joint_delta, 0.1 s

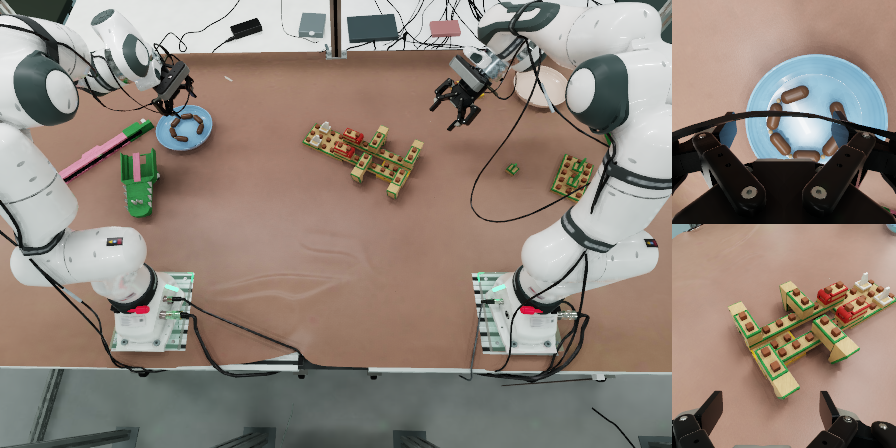R joints 3 21 1 -112 39 108 -135, 509 -324 162, -35 60 -72, 87 49 -2, 88. L joints 10 21 -8 -116 -16 138 133, 610 495 121, 3 -24 -97, -86 49 -15, 87. Camera -268 -27 1087, 42 2 -91, 0 -100 -2

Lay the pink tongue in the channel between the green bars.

R500500500500500500500499 L613508526481406490467501
